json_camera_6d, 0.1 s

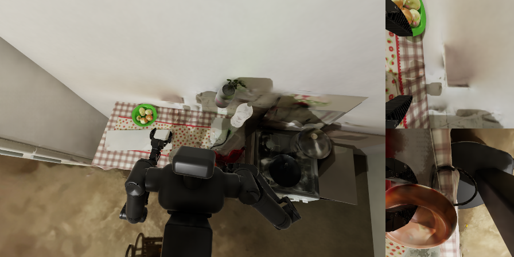R 162 310 1233, -42 21 88, -89 -30 -35, 40. L -217 4 1255, 19 -80 56, 98 21 -3, 105. Camera 1350, 1 -31 -95
{"right": {"position": [0.162, 0.310, 1.233], "rotation": [-0.191, 0.932, -0.309, -0.887, -0.299, -0.353], "gripper": 0.040}, "left": {"position": [-0.217, 0.004, 1.255], "rotation": [0.101, -0.555, -0.825, 0.976, 0.215, -0.025], "gripper": 0.105}}

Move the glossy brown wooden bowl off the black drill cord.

{"right": {"position": [0.164, 0.302, 1.218], "rotation": [-0.187, 0.933, -0.306, -0.885, -0.296, -0.359], "gripper": 0.000}, "left": {"position": [-0.217, 0.004, 1.255], "rotation": [0.101, -0.555, -0.825, 0.976, 0.215, -0.025], "gripper": 0.105}}
